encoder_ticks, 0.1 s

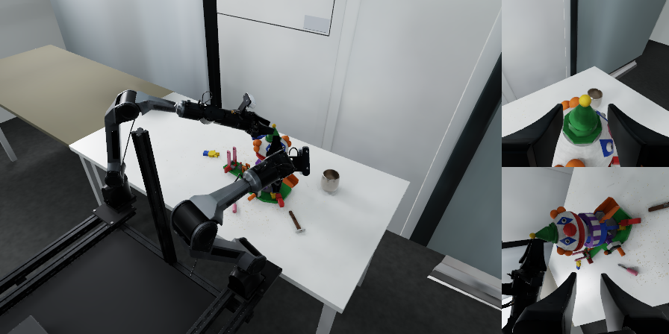R joints -13 52 -48 43 62 29, 239 -221 297, 62 46 -63, -51 -37 -77, 25. L joints -43 102 -80 -43 0 40, 408 -84 294, 69 -64 -35, -66 -75 8, 51. Camera -458 -636 948, 63 45 -63, 59 -81 1
1896,2634,1505,2542,2754,2375,25,1557,3204,1134,1561,2049,2503,51

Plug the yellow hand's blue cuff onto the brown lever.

1896,2634,1505,2542,2754,2375,25,1641,3190,1078,1405,2227,2597,50
